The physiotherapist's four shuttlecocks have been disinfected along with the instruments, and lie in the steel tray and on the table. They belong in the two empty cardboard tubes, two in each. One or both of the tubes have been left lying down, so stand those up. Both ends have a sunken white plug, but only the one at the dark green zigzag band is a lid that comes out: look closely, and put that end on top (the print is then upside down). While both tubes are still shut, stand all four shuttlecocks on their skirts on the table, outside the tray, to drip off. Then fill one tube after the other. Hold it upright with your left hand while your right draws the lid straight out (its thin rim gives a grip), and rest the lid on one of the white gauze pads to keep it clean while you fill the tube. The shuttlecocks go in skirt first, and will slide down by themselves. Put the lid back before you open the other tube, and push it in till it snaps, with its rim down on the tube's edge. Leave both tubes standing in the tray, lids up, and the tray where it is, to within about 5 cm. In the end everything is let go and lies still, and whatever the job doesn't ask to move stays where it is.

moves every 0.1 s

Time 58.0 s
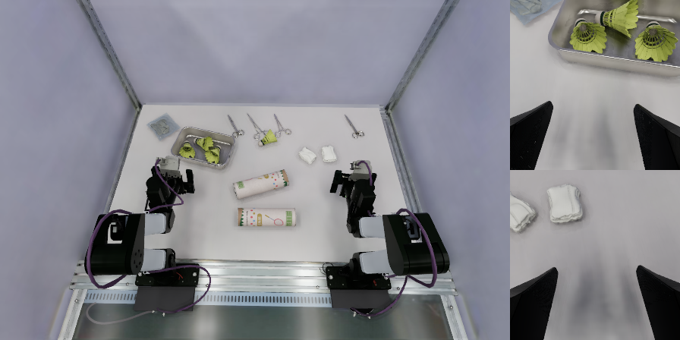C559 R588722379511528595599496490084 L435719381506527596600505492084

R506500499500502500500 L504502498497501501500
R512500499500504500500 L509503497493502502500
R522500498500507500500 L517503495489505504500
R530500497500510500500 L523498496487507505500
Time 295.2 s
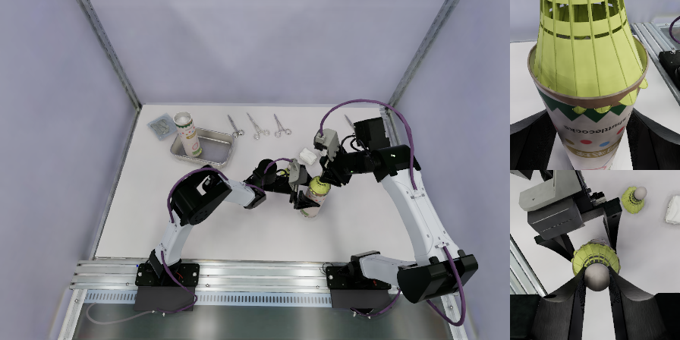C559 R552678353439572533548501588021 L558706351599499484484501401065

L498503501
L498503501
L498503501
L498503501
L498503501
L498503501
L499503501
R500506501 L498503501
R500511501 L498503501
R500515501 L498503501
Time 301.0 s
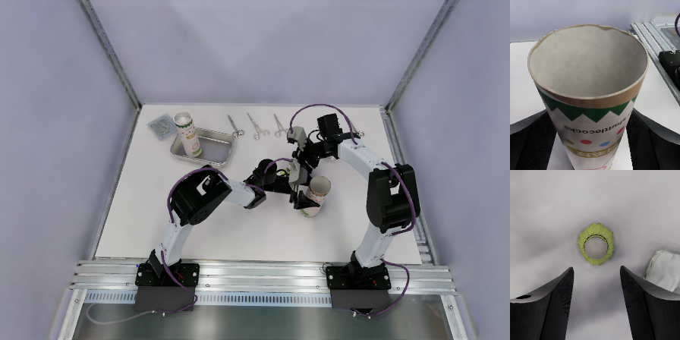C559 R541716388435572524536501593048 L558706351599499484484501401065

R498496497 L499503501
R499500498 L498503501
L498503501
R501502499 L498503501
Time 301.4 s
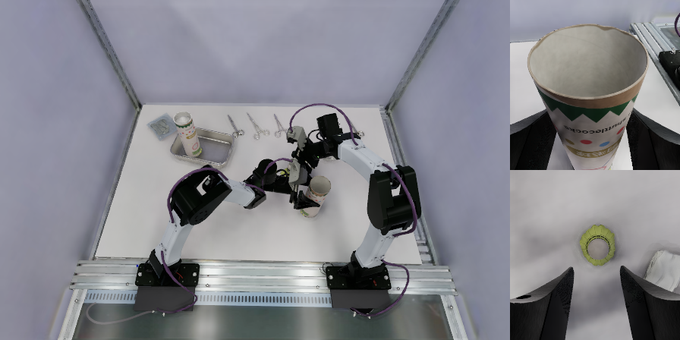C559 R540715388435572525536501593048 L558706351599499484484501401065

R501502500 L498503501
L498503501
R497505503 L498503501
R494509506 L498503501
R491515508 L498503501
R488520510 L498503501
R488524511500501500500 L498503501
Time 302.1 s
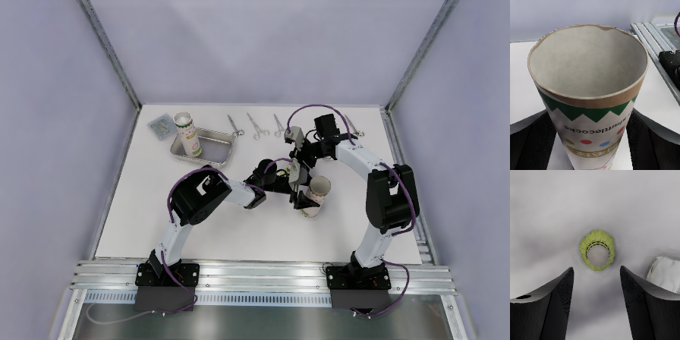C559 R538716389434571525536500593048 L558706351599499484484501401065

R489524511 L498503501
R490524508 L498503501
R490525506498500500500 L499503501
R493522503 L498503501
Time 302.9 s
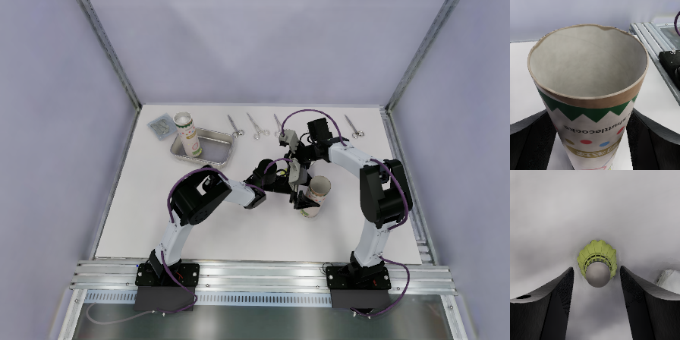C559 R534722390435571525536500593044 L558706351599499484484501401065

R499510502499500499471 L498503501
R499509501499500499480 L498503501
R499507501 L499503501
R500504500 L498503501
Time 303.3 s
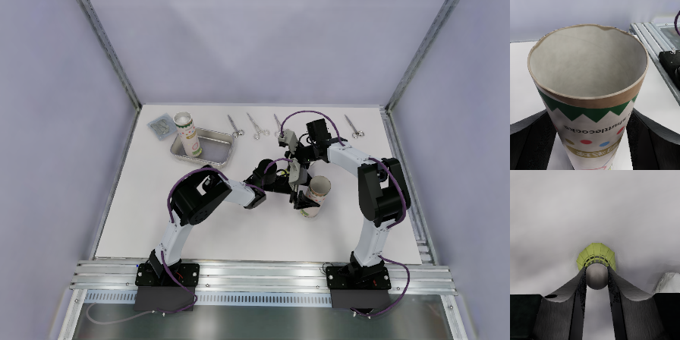C559 R534724391435572524536501593020 L558706351599499484484501401065

R500502500 L498503501
L498503501
R501494498 L499503501
R501487497498500500500 L498503501
R504474495498499500500 L498503501
R507462493498497499500 L498503501
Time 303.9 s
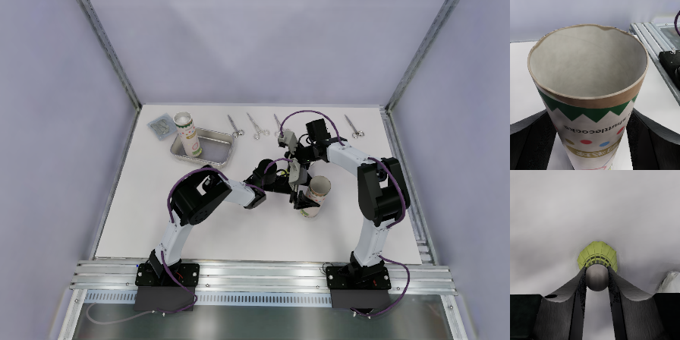C559 R534724390436573522536503593020 L558706351599499484484501401065

R518448493500497500500 L498503501
R528437494503496501500 L499503501
R537430492507496502500 L498503501
R542426493509496504500 L498503501
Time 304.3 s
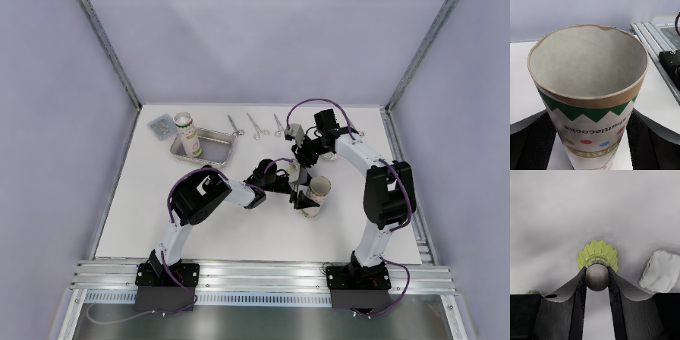C559 R540715390437575522536503593020 L558706351599499484484501401065

R543424490510498505500 L498503501
R543423488510499505500 L498503501
R541423478507502505500 L499503501
R540422469505504504500 L498503501
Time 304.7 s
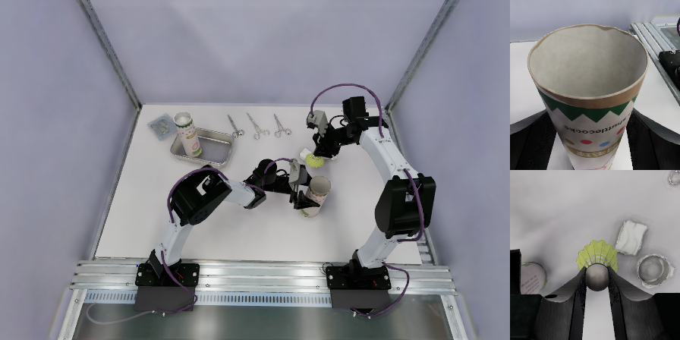C559 R557695390438572531541495591020 L558706351599499484484501401065

R524440470503502504500 L498503501
R515443458500502504500 L498503501
R508446448496503504500 L499503501
R504449442494503504500 L499503501
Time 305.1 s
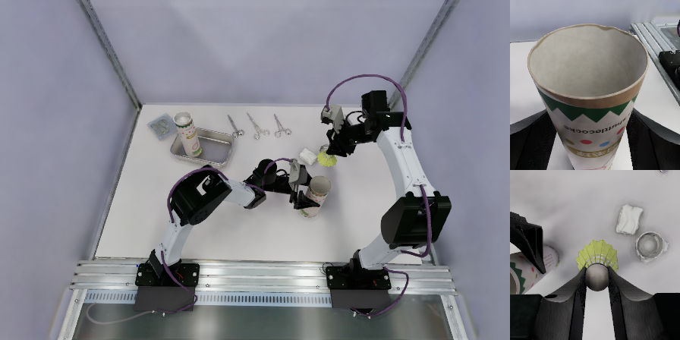C559 R563682381440572534545496589020 L558706351599499484484501401065

R500449441495503503500 L498503501
R496455441494503503500 L498503501
R495468452494502503500 L498503501
R494467456495506502500 L498503501
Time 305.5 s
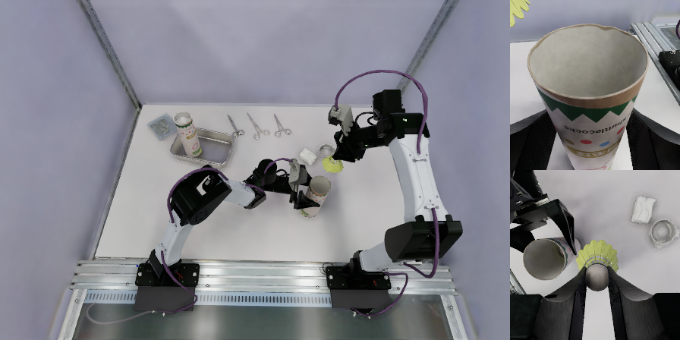C559 R563672369440573533548500588020 L558706351599499484484501401065

R491462456497509502500 L498503501
R482468457501505502500 L498503501
R479476459504502502500 L498503501
R479489465504498502500 L498503501
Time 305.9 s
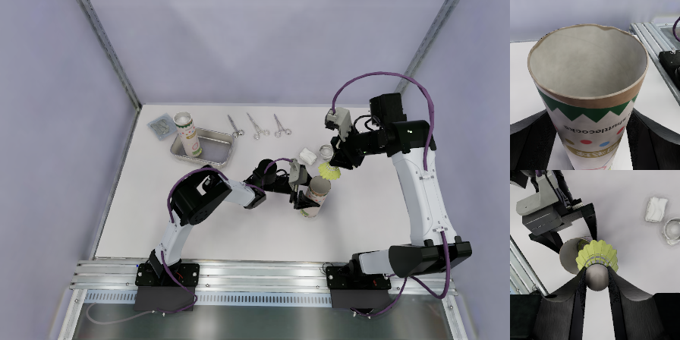C559 R556664358440572534549500587020 L558706351599499484484501401065

R483500475503498502500 L498503501
R490501489 L498503501
R494503493502500501500 L498503501
R497501494 L499503501
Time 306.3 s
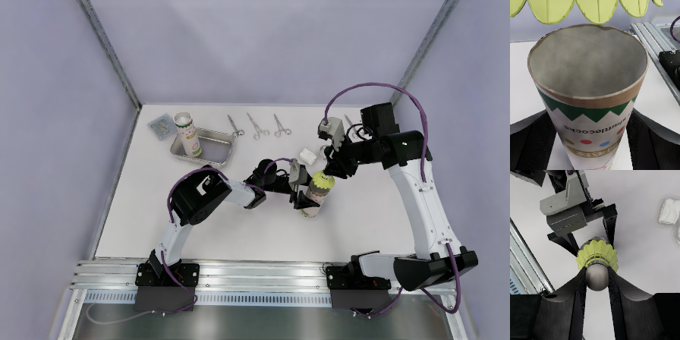C559 R553667353439572532547501588020 L558706351599499484484501401065

R498502492502499501500 L499503501
R498501491 L498503501
R499499492503499501500 L498503501
R498500491502499501500 L498503501
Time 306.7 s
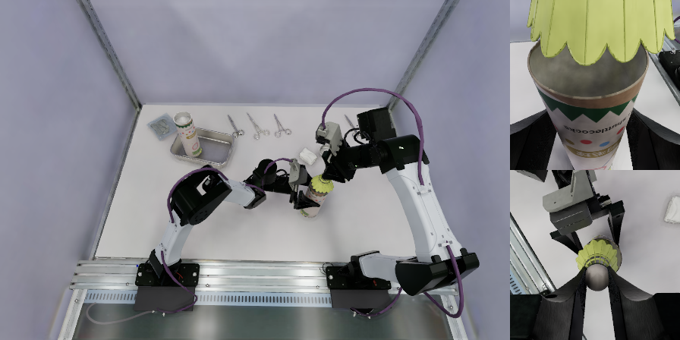C559 R552670352439573530547502588020 L558706351599499484484501401065

R498500491 L498503501
R499499493503499501500 L498503501
R500497495503499501500 L498503501
R500494497503499501500 L498503501
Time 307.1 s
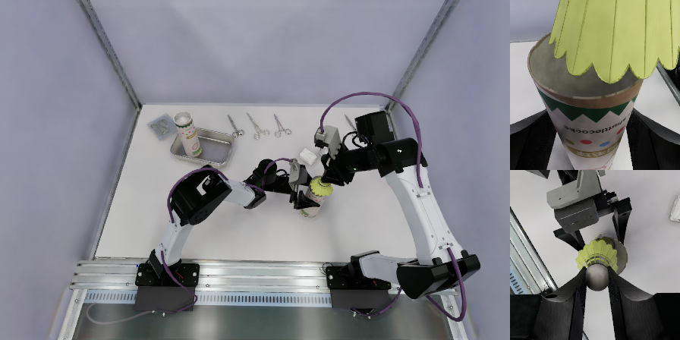C559 R552671350439574529546503589020 L558706351599499484484501401065

R500493497503499501500 L498503501
R500493497503499501500 L498503501
R500493497503499501500 L498503501
R500493497503499501500 L498503501
R500494498503499501500 L499503501
R500495498 L499503501
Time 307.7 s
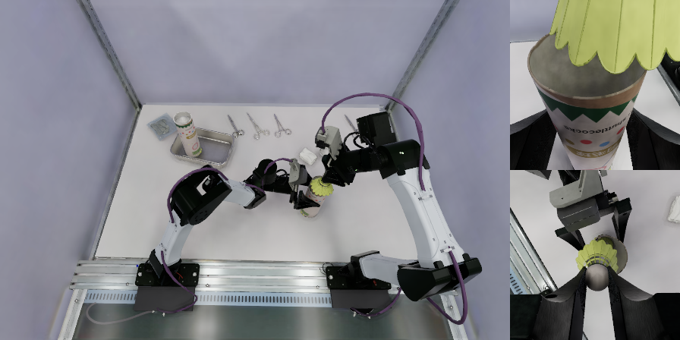C559 R552670349438573530546502589020 L558706351599499484484501401065

R500497500 L499503501
L498503501
L498503501
L498503501
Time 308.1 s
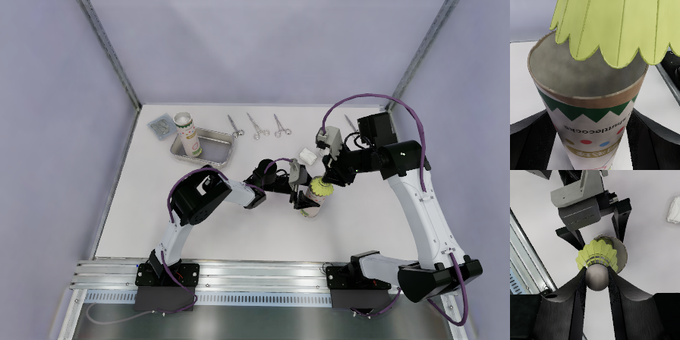C559 R552670349438572531546501589020 L558706351599499484484501401065

L498503501
R499501504501500501500 L498503501
R499503508 L498503501
R499503508 L498503501
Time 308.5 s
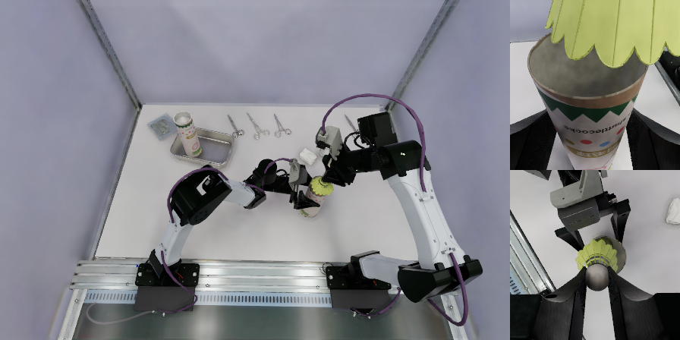C559 R552670349438572531545500589020 L558706351599499484484501401065

R498505509500501501500 L498503501
R499507510 L498503501
R499508510 L498503501
R500511510 L498503501
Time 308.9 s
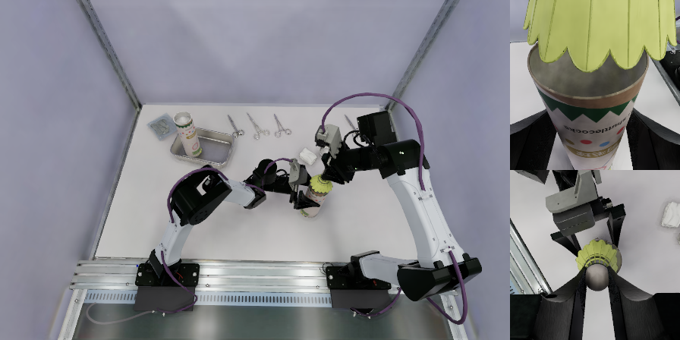C559 R551670351438571532545499589020 L558706351599499484484501401065

R501514509497502500500 L499503501
R501513507497502500500 L499503501
R501513504497502500500 L498503501
R501511503497502500500 L498503501
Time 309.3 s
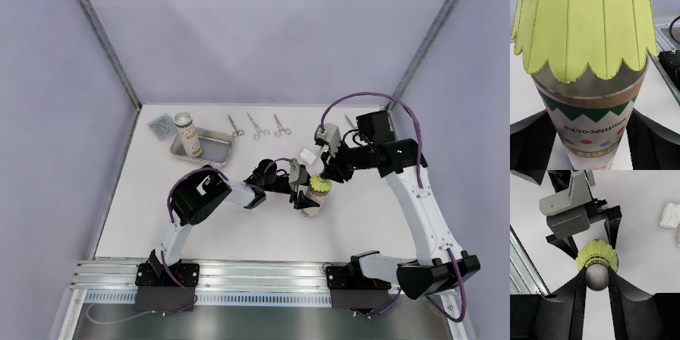C559 R551671353438571533546499589020 L558706351599499484484501401065

R501510503497502500500 L498503501
R501509502497502500500 L498503501
R501509502497502500500 L498503501
R501508502497502500500 L498503501
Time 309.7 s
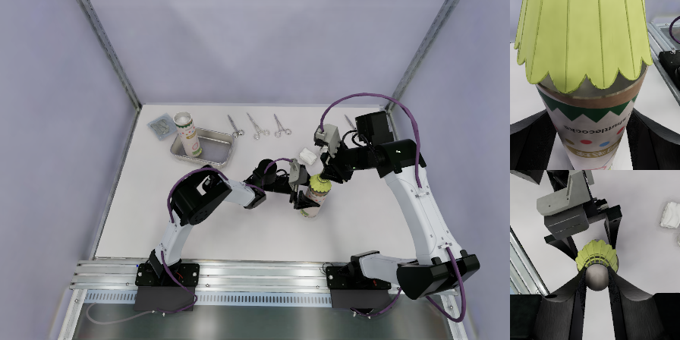C559 R551672353438572532546499589020 L558706351599499484484501401065

R501506501 L499503501
R501503501 L498503501
L498503501
L498503501
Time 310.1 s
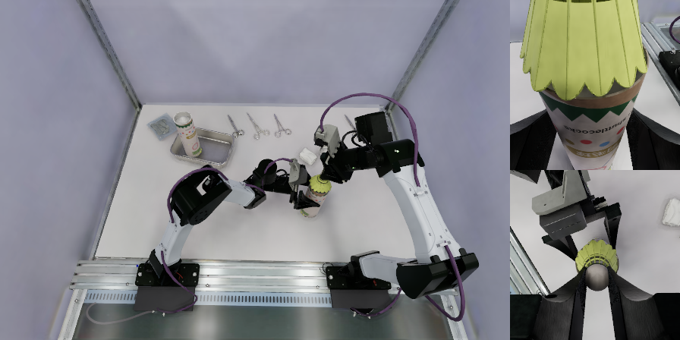C559 R552673353439572532547501588020 L558706351599499484484501401065

L499503501
L498503501
L498503501
R500501501 L498503501
R500503501501499500500 L498503501
R499504502 L498503501
R499505502 L498503501
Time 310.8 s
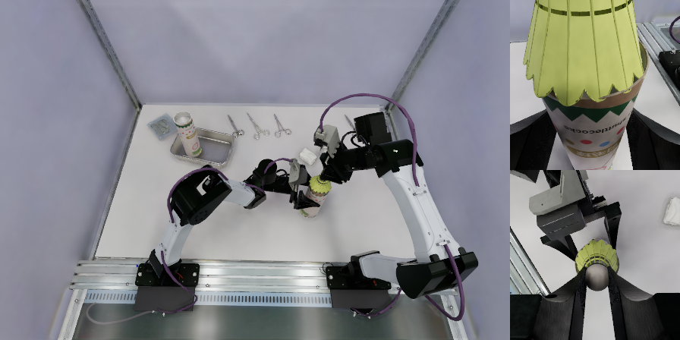C559 R552674354439572532547501588020 L558706351599499484484501401065

R499505501 L499503501
R500506499 L498503501
R500505498 L498503501
R500501498 L498503501
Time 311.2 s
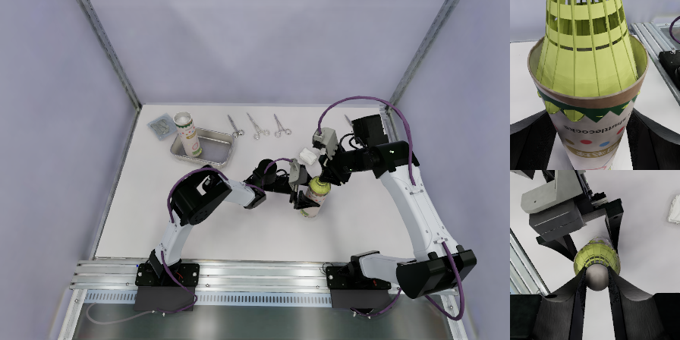C559 R552678354439573531547503588020 L558706351599499484484501401065

R500496498 L498503501
R500494498503499501500 L499503501
R500494498 L498503501
R500495498 L498503501
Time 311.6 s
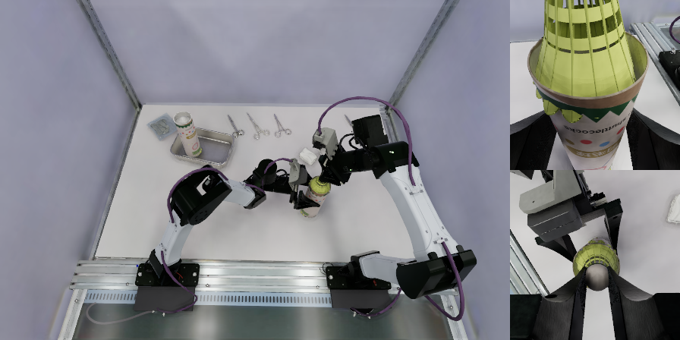C559 R552678354439573531548502588020 L558706351599499484484501401065

R500495498 L498503501
R500496498 L498503501
R499498499 L498503501
L498503501
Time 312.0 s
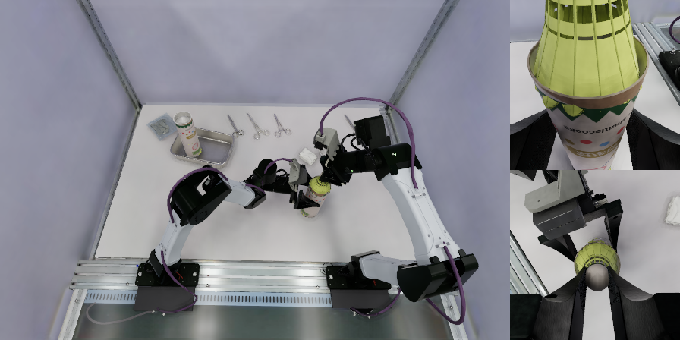C559 R552676353438572532548501588020 L558706351599499484484501401065

L498503501
L498503501
L498503501
L499503501
R500505501 L499503501
R499510502 L498503501
R499515502 L498503501
R499516501 L498503501
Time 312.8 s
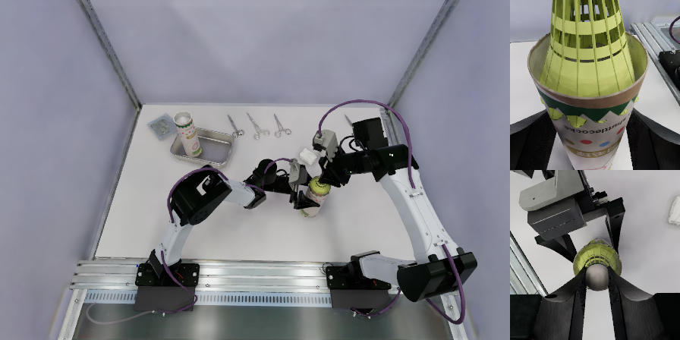C559 R552680353438572531547502588020 L558706351599499484484501401065

R499510501 L499503501
R500504501 L498503501
R500500499501500500514 L498503501
R500499497500500500514 L498503501
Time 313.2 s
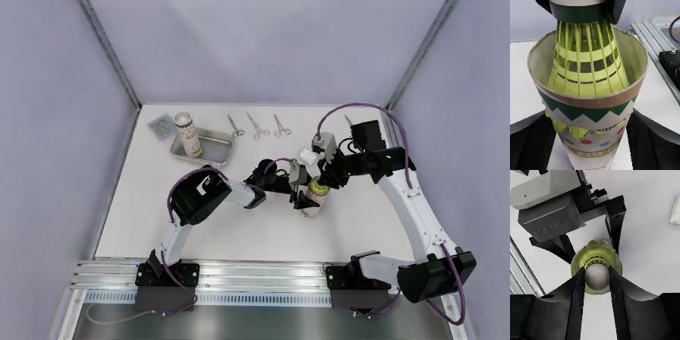C559 R552682354438572531547502588023 L558706351599499484484501401065

R501496493498500499532 L498503501
R502492489496499499523 L498503501
R503479496498500499516 L498503501
R505465505501501499500 L498503501
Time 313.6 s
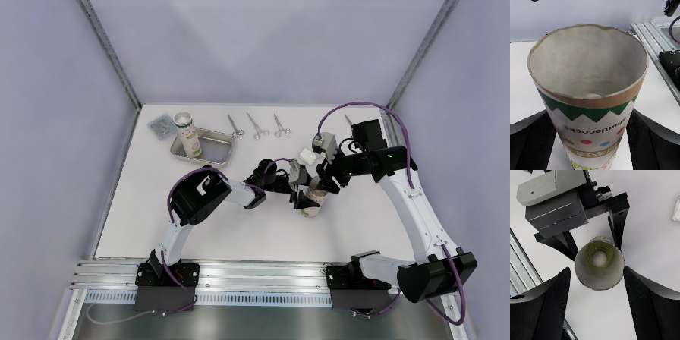C559 R552679353439573531547502588055 L558706351599499484484501401065

R512469520503505499500 L498503501
R521482529502509499500 L498503501
R519498519498508498500 L499503501
R521503521497510498500 L499503501
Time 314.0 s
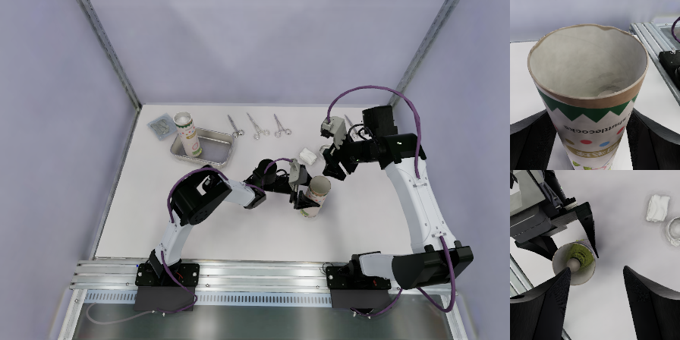C559 R557674361441572537553499585055 L558706351599499484484501401065

R522502525498511498500 L498503501
R529501533499515498500 L498503501
R524500528500512498500 L498503501
R523501532501513498506 L499503501
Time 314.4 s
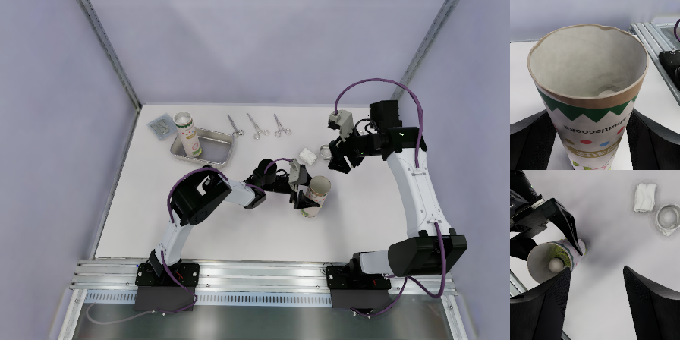C559 R563676368445573541561502579056 L558706351599499484484501401065

R524501535503515498506 L498503501
R530501543503519498505 L498503501
R525501535503517497500 L498503501
R523504537503517497505 L498503501
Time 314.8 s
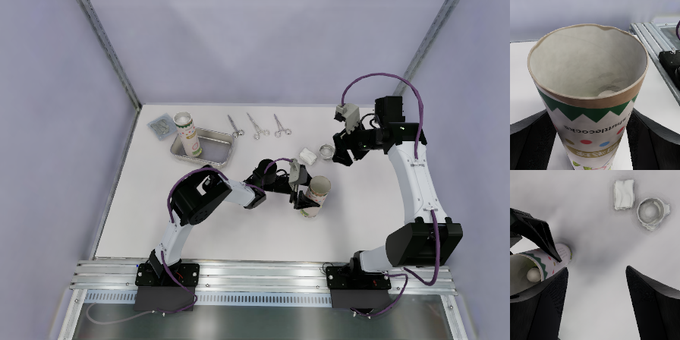C559 R569678376451573547570501571062 L558706351599499484484501401065

R522506539504518498500 L498503501
R525511545504521498500 L498503501
R524520548503523499505 L498503501
R521528547502523499505 L498503501
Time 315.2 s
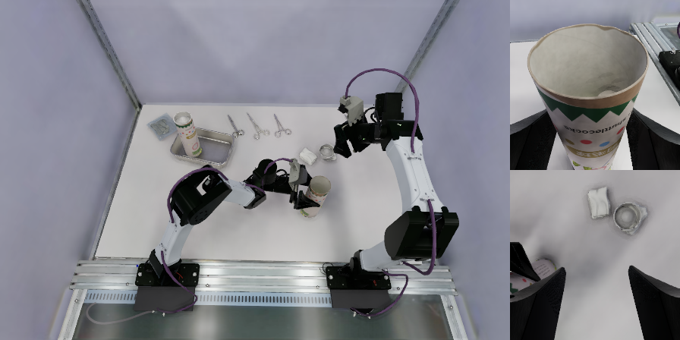C559 R573681387458571556579498561068 L558706351599499484484501401065

R518533545501523499500 L498503501
R514524534501519499500 L498503501
R511524534502518499505 L499503501
R508526533503518500505 L498503501
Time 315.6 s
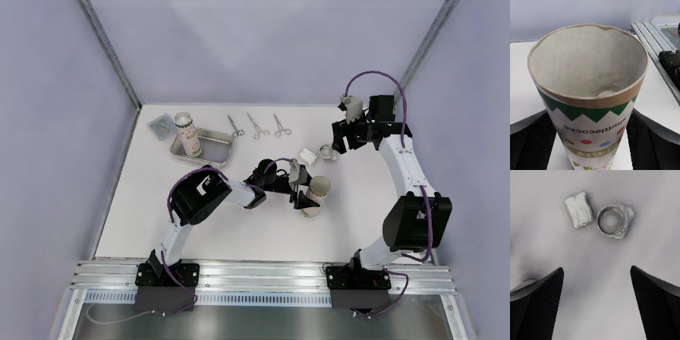C559 R577690396467571562587499549072 L558706351599499484484501401065

R507532537503519500500 L498503501
R504539538501519500506 L498503501
R503540539502519500506 L499503501
R503537539503519500500 L498503501
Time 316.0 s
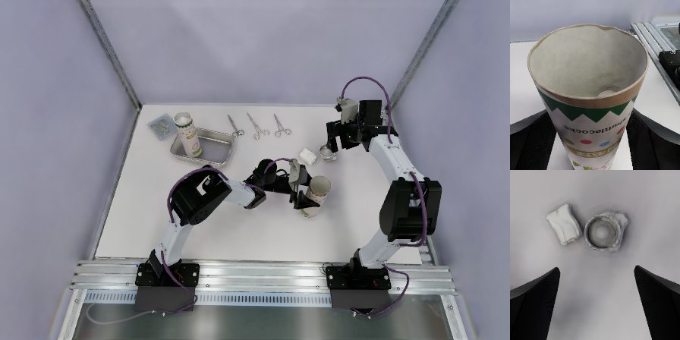C559 R577702405474572565593500537079 L558706351599499484484501401065

R504524529504516500500 L498503501
R503521526503514499500 L498503501
R502519522502512499500 L499503501
R501522521502511499500 L498503501
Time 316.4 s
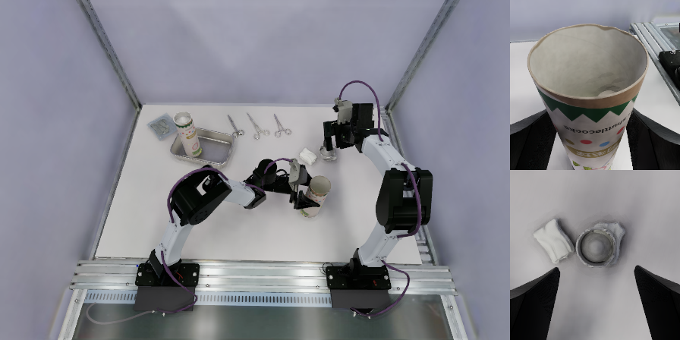C559 R577708410479571568596500529080 L558706351599499484484501401065

R500524518500509499500 L498503501
R501519515500509499500 L498503501
R501515512500507499500 L498503501
R500512510501506499500 L498503501
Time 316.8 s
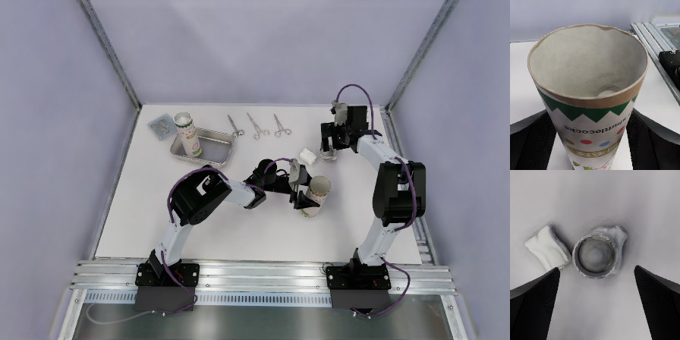C559 R577715413482572567597501525080 L558706351599499484484501401065

R500511509501505498500 L498503501
R500511509500505498500 L498503501
R499513507499505498500 L499503501
R499514506499505498500 L499503501
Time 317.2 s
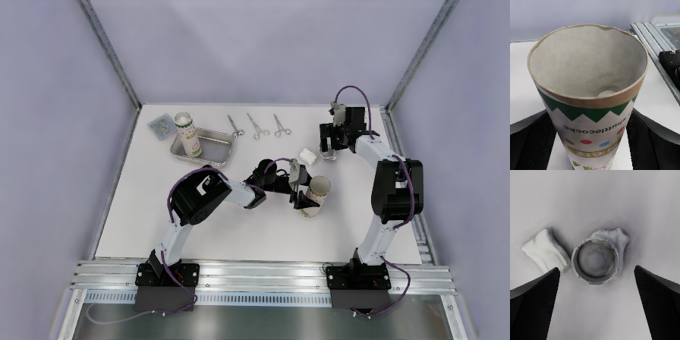C559 R576718415482572567597501524080 L558706351599499484484501401065

R500510506500505498500 L498503501
R501505507501505498500 L498503501
R501504506501505498500 L498503501
R501504505500504498500 L498503501
